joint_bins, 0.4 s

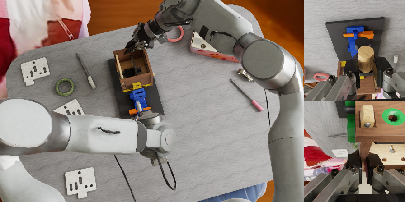R joints -153 -76 80 35 -101 -5 62, 661 5 169, -1 71 -70, -100 0 1, 8. L joints 128 81 -78 -117 12 23 53, 428 9 171, 50 0 -86, 0 100 0, 16. Camera 106 63 1254, 31 -9 -95, -26 -97 0

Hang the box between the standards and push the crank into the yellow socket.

128 128 128 128 128 128 128 0 141 125 117 135 140 124 141 0
